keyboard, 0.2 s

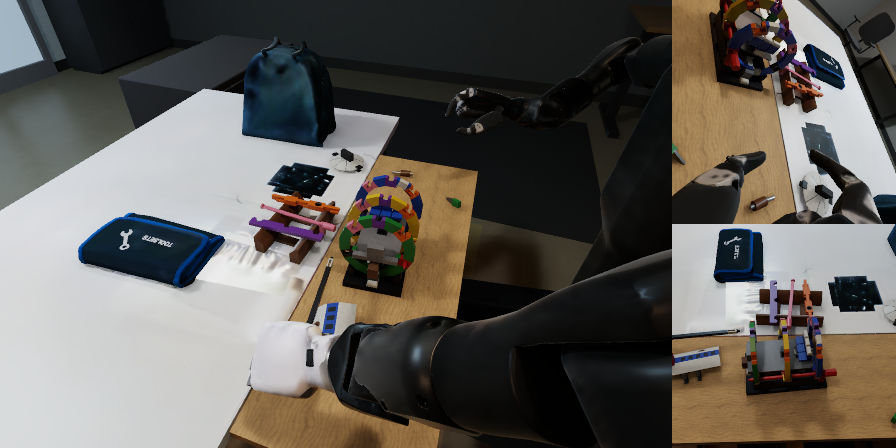R 267 387 829, -79 45 -42, -60 -69 40, 35, tips 9 89 177, 9 144 190, -6 89 119, -24 94 123, -44 99 121. L -51 488 323, 11 87 48, -97 -1 24, 15, tips -13 105 175, -12 145 178, 3 103 116, 23 104 115, 41 111 118. Camera 570, 0 63 77, 100 0 0

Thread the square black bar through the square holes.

R> z5 L> d3 f1 w3 e1 x15
